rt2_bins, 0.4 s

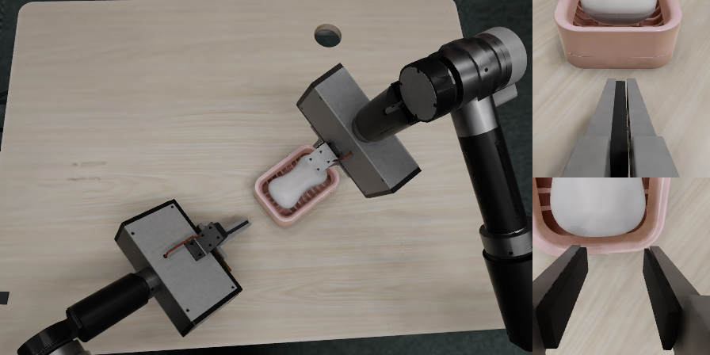R 569 -233 72, 19 9 -98, 80 57 21, 26. L 471 -104 34, 49 -69 -53, -81 -58 1, 0. Camera 343 -105 679, 30 -6 -95, -5 -100 5

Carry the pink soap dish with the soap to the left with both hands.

0 138 113 123 138 109 126 206 134 122 125 128 128 128 255
